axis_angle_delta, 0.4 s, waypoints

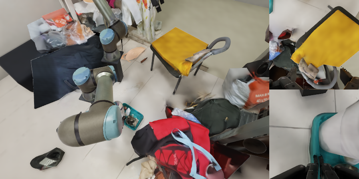R 227 -291 84, -9 35 -93, 35 89 30, 4. L 382 257 774, 48 0 -88, 2 100 1, 88. Camera 473 -548 1157, -19 48 -86, 96 28 -5

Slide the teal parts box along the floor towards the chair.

right position: 0.7 1.4 -0.1; rotation: 0.65 -0.45 0.61 0.9; gripper: 0.0
